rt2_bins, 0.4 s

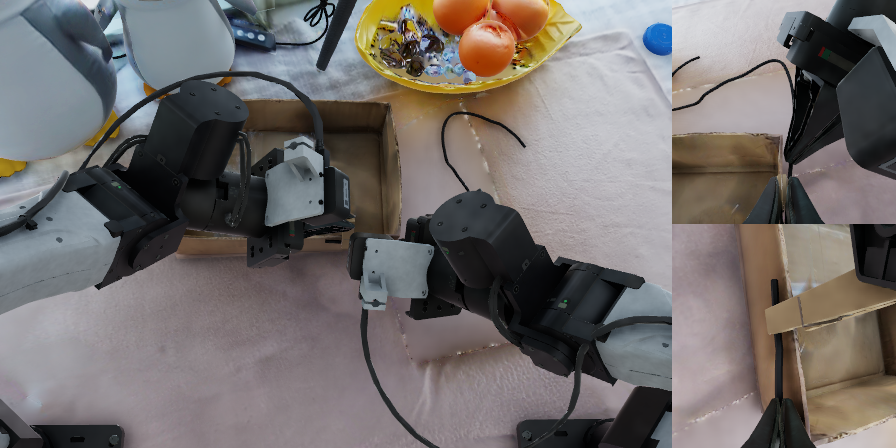R 215 -73 67, 49 49 -72, 85 -8 52, 3. L 223 -13 128, 5 -87 -49, -100 -3 -5, 6. Camera -2 25 709, 36 -6 -93, -1 -100 5

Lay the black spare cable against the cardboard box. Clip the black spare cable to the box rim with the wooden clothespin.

0 128 128 128 128 128 128 255 128 128 123 130 131 128 255
